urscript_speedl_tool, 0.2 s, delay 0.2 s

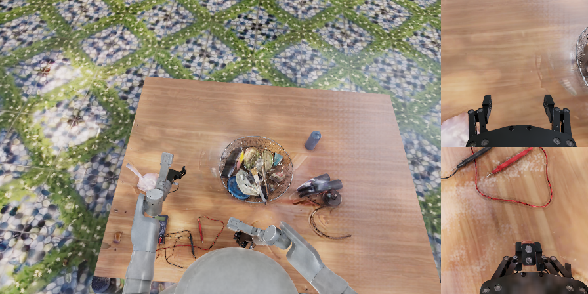R 105 1246 249, -50 85 19, 36 0 93, 16. L -171 1139 519, 16 57 81, 98 0 -20, 69. Camera 1327, 2 88 48, 100 -3 0

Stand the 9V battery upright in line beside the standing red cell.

speedl(in_tool([-0.065, -0.011, -0.034, -0.10, 0.00, 0.13]), a=5) # right
rq_move(255) # right
speedl(in_tool([0.000, 0.000, 0.000, 0.00, 0.00, 0.00]), a=5) # left
rq_move(0) # left
